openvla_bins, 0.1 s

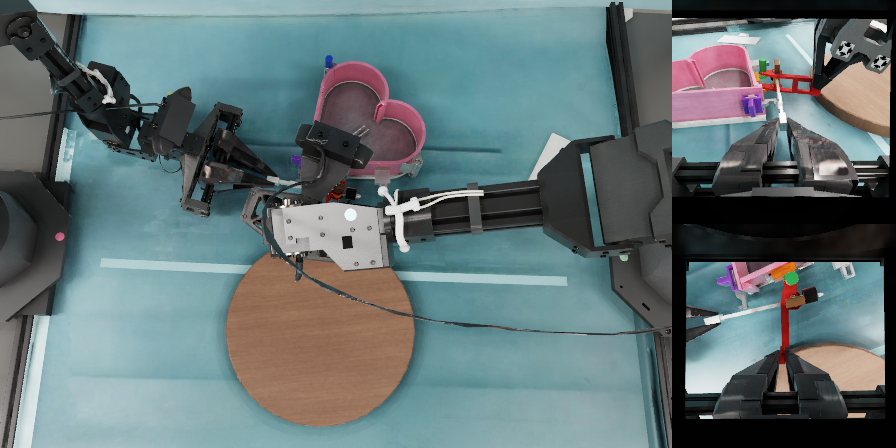R -32 2 798, 7 -2 100, 93 37 -5, 5. L -94 -63 822, 94 31 12, -27 93 -26, 7. Camera 815, 4 -27 -96

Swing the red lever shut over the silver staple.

128 128 128 128 128 128 0 128 128 128 128 129 128 0
